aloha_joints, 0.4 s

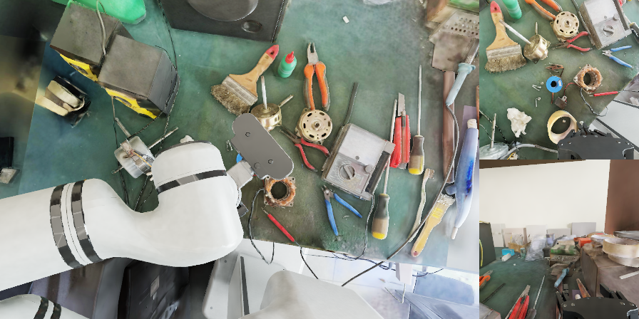R joints -10 122 -55 -104 -103 -61 118, 421 -330 148, 93 24 -27, 25 -97 0, 64. L joints -55 -28 131 125 62 72 -203, 185 233 159, -7 -10 -99, -55 -83 13, 4. Camera 235 240 692, 5 0 -100, 31 -95 2
[-0.968, -0.496, 2.295, 2.181, 1.083, 1.254, -3.539, 0.06, -0.171, 2.122, -0.952, -1.817, -1.797, -1.058, 2.053, 1.00]

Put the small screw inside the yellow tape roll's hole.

[-0.827, -0.552, 2.327, 2.187, 1.212, 1.187, -3.486, 0.00, -0.171, 2.122, -0.952, -1.817, -1.797, -1.058, 2.053, 1.00]
